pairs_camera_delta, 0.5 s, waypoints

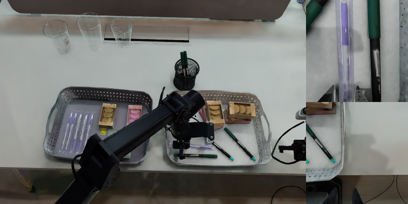R 395 121 716, -1 9 100, 100 2 0, 15. L 110 143 895, 25 58 78, -10 81 -57, 24. Camera 870, 1 -49 -87

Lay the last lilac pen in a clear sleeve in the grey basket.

R: position x=+0 y=+0 z=+0 rotation rx=+0.2 ry=+0.2 rz=-0.1 grip=-1 | L: position x=+0 y=+3 z=+5 rotation rx=-0.1 ry=-0.1 rz=+0.1 grip=-15
